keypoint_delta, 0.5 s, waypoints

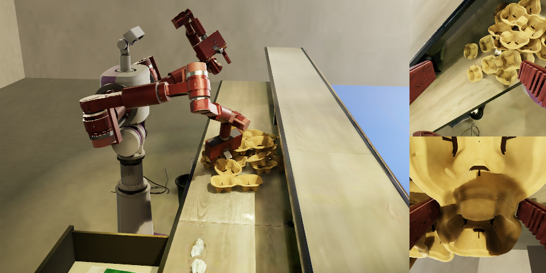R 75 779 1821, -6 87 48, -86 21 -47, 84. L 89 415 2153, 55 83 -7, -60 34 -72, 92. Camera 851, 0 34 94, 100 0 0

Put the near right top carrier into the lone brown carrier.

R497488504488504496501497503 L501499502500500500500500500
